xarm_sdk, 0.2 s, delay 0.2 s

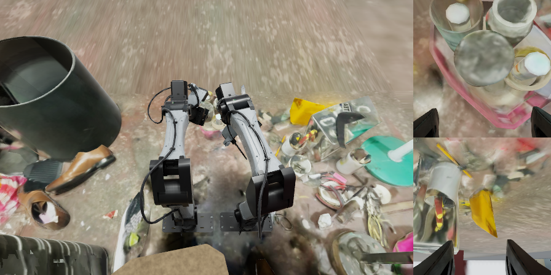R 309 -140 247, 32 -55 -77, 86 51 -1, 43. L 404 69 195, 53 -32 -79, -49 -87 2, 73. Camera -123 26 923, 49 1 -87, -1 -100 -2
right.set_servo_cartesian([309.5, -139.9, 246.8, -179.3, 39.5, 121.1])
right.set_gripper_position(373)
left.set_servo_cartesian([404.2, 69.1, 195.5, 178.4, -37.9, -28.3])
left.set_gripper_position(629)

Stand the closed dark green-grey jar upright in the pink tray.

right.set_servo_cartesian([309.3, -139.9, 246.8, -179.3, 39.5, 121.1])
right.set_gripper_position(366)
left.set_servo_cartesian([401.9, 70.1, 208.0, 180.0, -39.3, -30.0])
left.set_gripper_position(628)
